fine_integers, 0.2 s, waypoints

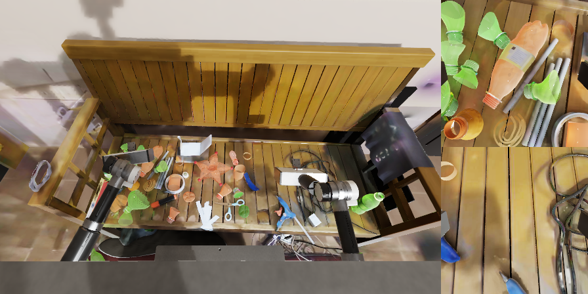R 526 -277 187, 62 -3 -78, -4 -100 0, 82. L 594 337 186, 59 10 -80, 17 -99 0, 82. Base. Head 0 57. Camera 145 -1 942, 54 0 -84, 0 -100 0
52593,-27694,18695,29469,-623,10317,8200,59416,33701,18608,-29176,-2473,-9676,8177,0,0,0,0,9975

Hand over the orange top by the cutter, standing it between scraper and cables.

52599,-27700,18688,29465,-618,10322,8200,58677,33188,18569,-29276,-2228,-9765,5849,0,0,0,1,9971
